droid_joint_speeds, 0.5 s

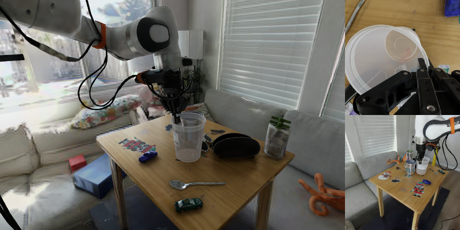R joints -4 1 6 -106 -11 106 7, 568 -18 136, 0 -18 -98, 0 98 -18, 5. Camera 132 -453 413, 64 67 -39, 72 -70 -2

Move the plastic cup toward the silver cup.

[0.00, -0.06, 0.02, -0.19, 0.01, 0.12, 0.04, 1.00]
